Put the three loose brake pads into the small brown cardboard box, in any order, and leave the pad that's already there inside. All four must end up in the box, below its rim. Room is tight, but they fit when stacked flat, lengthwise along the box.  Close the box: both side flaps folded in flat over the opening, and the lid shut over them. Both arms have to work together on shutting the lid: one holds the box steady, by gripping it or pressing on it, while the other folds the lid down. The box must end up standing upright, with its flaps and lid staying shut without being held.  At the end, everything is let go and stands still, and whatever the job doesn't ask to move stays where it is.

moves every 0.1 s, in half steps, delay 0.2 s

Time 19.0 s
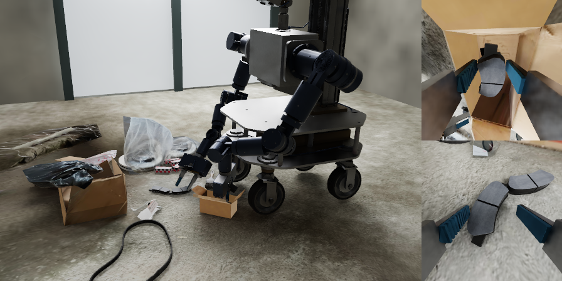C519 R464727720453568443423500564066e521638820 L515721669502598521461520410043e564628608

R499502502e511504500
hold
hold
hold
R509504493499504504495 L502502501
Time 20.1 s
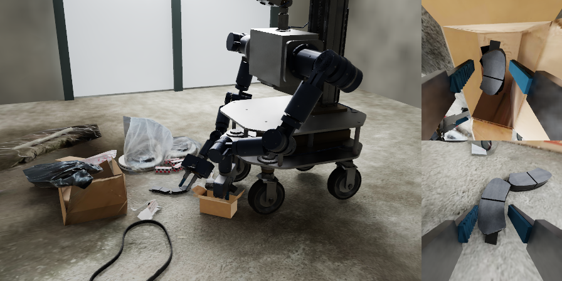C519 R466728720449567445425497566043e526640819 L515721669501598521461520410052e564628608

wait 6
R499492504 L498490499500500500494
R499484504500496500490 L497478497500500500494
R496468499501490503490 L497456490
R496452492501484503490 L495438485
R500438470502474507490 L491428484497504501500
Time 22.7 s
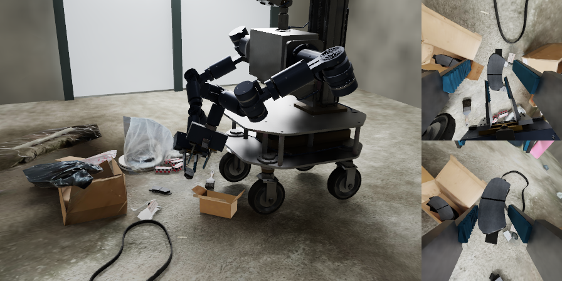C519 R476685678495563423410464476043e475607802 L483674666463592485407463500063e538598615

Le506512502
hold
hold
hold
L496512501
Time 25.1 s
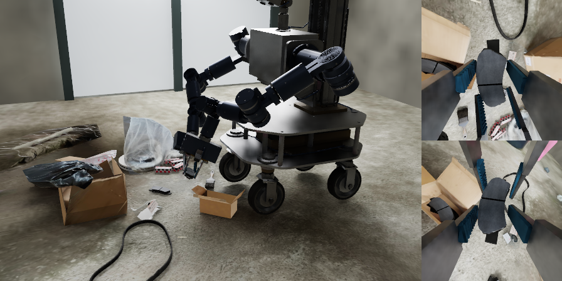C519 R476685677496563423410463475043e475606800 L476686666461591486408461503045e542604619

R500500500500500500512
hold
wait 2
R501492509
R501484520
R495470543501504498500 L509502499503490497490
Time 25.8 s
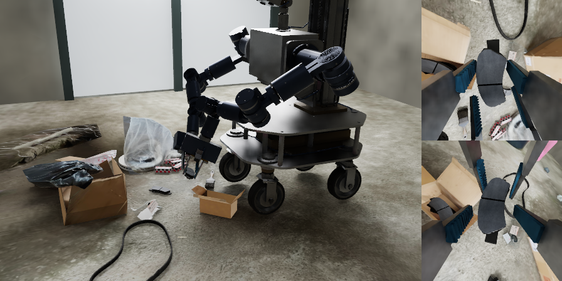C519 R477684677496563422410463474060e474606802 L476686666461591486408461503045e542604619

R493460561501506498500 L517502500506482496490
R476484561502522494532 L533504502512466490490
R461512556502538488532 L548506503516450485490
R447544553505554481516 L554508503519442482490
R437562551504566476500 L558508504519442482490
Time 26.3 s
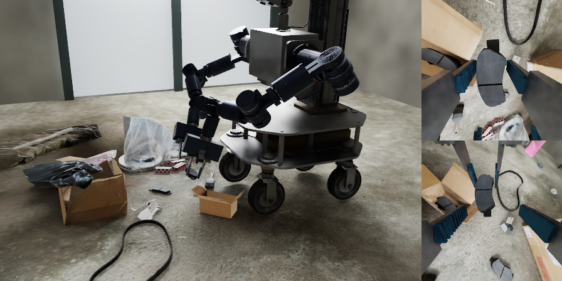C519 R474677687492563423408465481076e472602812 L479687666467593485407465487045e542605619

R440566548504566476500e565578509 L563516504519440482490
R445564546506564479500e560568494 L567524503522438480490
R444572548504566476500 L570536502519444482490
R440576548504568476500 L568546501516452485490
R443578545506566479500 L565550502516456486490
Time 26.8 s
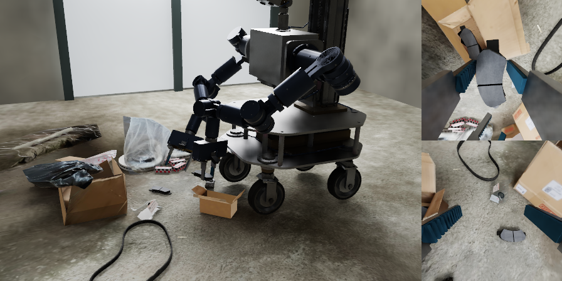C519 R457693702462571441410486541092e486619815 L497691667492599493430490430045e547612619

R446576542505564481500 L563548504516458486490
R449574541506564479500 L545536504510470489490
R449574541506564479500e531516420 L529524502506482494490
R463552527503544486500e525510437 L513510500503490497490
R484532514501526492500 L504502499
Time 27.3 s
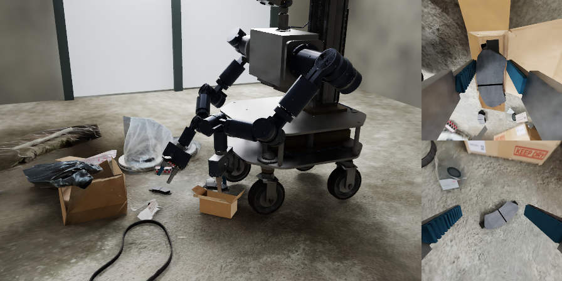C519 R440714715450582473450498586092e494627801 L512702667504600505459506409045e555622613

R491514507499512496500
hold
hold
hold
hold
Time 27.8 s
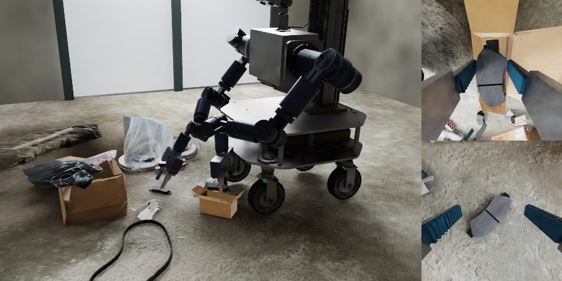C519 R437720719451586483465499594092e497628792 L513703668505600506461507408045e557623613

R495516496500502500500 L500506500
R488532491500506500500 L500512500
R495536492 L502526501503500499490
R499532496 L504540499504502499490
R500520513 L504546501
R499510525 L504548501
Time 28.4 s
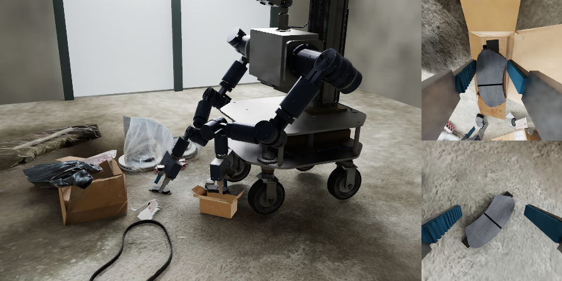C519 R435726718451585484468499595092e499628788 L513707668505600507461509408045e557623614

R504504536499500502500 L503544503
R514500537498500506500 L502538505
R518502538500500506487 L502530505
R520504539500500506487 L503524503
R515502535500500506480 L501514503
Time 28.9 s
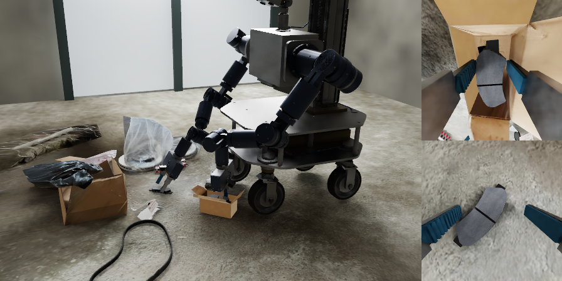C519 R437727723449584482467501595088e500630795 L514718668505600508461509408045e559625616

R512502538501498504483 L501508503
R506500524499500502494 L500504500
R501502509
hold
hold
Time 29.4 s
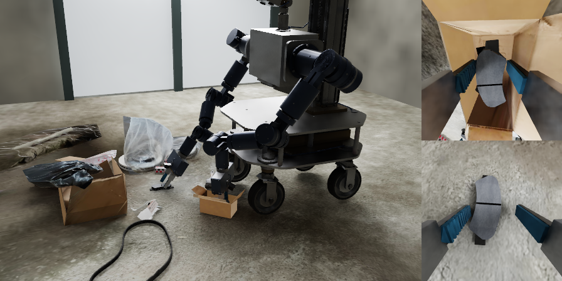C519 R440728731446582481467500594066e502632804 L514721668505600508461509408045e560625618

hold
R493504491503508503494 L501504503503500499490
R488510481509516505494 L502506505
R494506483505510504460 L503504503501498498514
R500500500500500500500 L500500500500500500506
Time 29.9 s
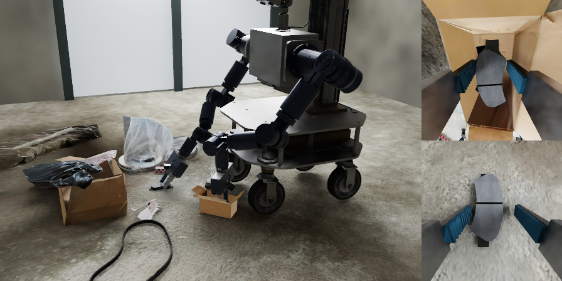C519 R440728730444582484470498595061e503633801 L514722668505600508461510408045e560625618

R500500500500500500516 L500500500
R484508514502506501516 L502502501500500500495
R499498502500502500508 L500500500
R495504496
hold
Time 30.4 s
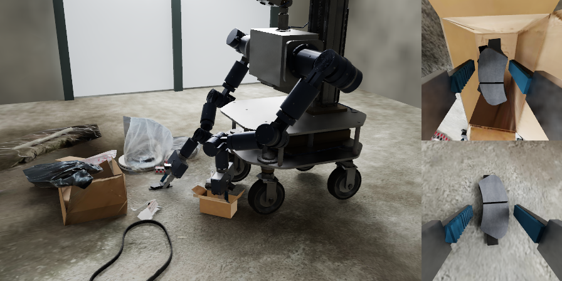C519 R439728731442581489474495596060e504633798 L514722669506599509461511408052e560625618

hold
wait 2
R493498495497492501500
R486496491496486501500
R489496494497492501460
R496500499500498500460
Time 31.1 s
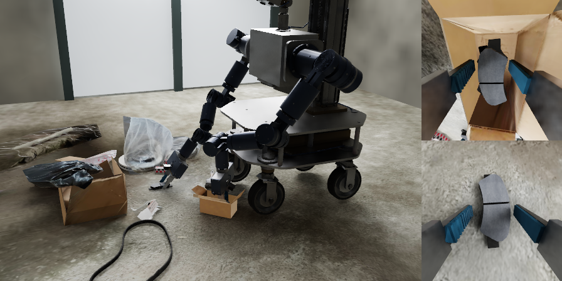C519 R439729730443581487472497596060e504633799 L514722669506599509461511408051e560625618

R500500500500500500460
R500500500500500500460
R500500500500500500460
hold
hold
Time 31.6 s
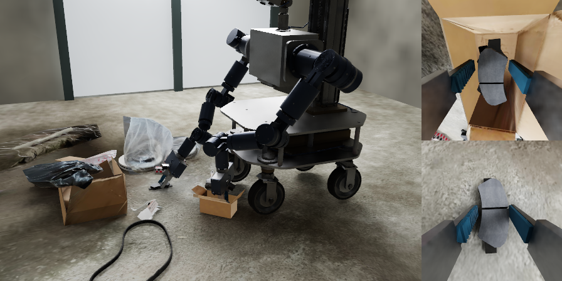C519 R437729730443581484469497595045e502632801 L514722669506599509461511408051e560625618

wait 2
R500488500 L500490500
R500474500 L501480498
R504454495500494500490 L498454495
R505440491501490503490 L496432492
R517446472502468507490 L497428486
R530458451500446511490 L499430478
R539468440500436513490 L506436453504500506500
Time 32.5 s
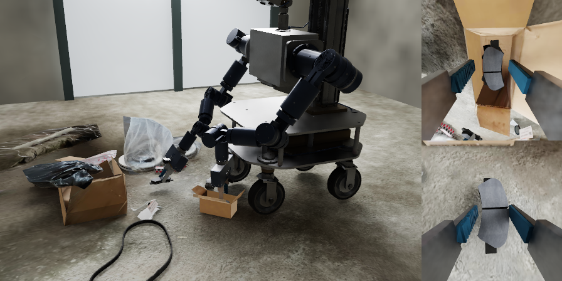C519 R439718727444580479461496592045e500631806 L514710669505599510461511408051e559625612

R541470434502430513490 L511442429509500512500
R542470432502428513490 L518460415510498512460
R542472432502428513490e466472511 L523472413510498512460
R542472432502430513490e458464498 L532486418510500514467
R544472431500430513490 L537494422512500515485e580480391
